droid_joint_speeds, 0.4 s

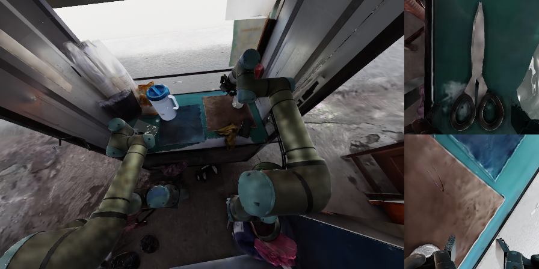R joints 96 -77 74 -113 -81 53, 669 -52 1104, 42 21 -88, 59 68 44, 50. L joints 102 -105 125 -110 -90 91, 316 511 866, 0 0 -100, 98 21 0, 81. Camera 63 11 1654, 44 9 -89, 10 -99 -5

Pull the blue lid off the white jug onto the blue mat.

[-0.05, 0.06, -0.06, 0.21, 0.51, 0.38, 0.43, -0.20, -0.32, -0.15, 0.07, 0.08, -0.23, 0.55]
